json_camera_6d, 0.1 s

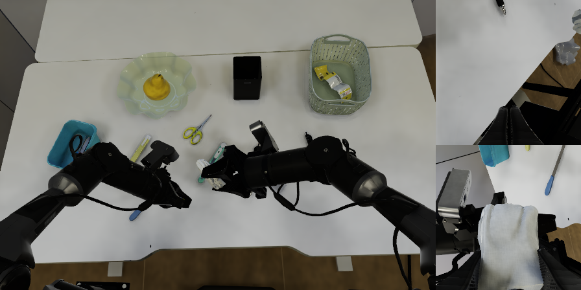R -7 64 695, -86 17 48, 48 62 62, 37. L -71 120 771, 63 41 66, 62 24 -75, 0. Camera 887, -5 -41 -91
{"right": {"position": [-0.007, 0.064, 0.695], "rotation": [0.192, -0.763, 0.617, 0.475, 0.622, 0.622], "gripper": 0.037}, "left": {"position": [-0.071, 0.120, 0.771], "rotation": [0.462, -0.880, 0.108, 0.622, 0.236, -0.747], "gripper": 0.000}}

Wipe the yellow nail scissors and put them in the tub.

{"right": {"position": [0.011, 0.051, 0.699], "rotation": [0.229, -0.774, 0.591, 0.473, 0.619, 0.627], "gripper": 0.000}, "left": {"position": [-0.071, 0.099, 0.785], "rotation": [0.483, -0.871, 0.091, 0.651, 0.288, -0.702], "gripper": 0.021}}
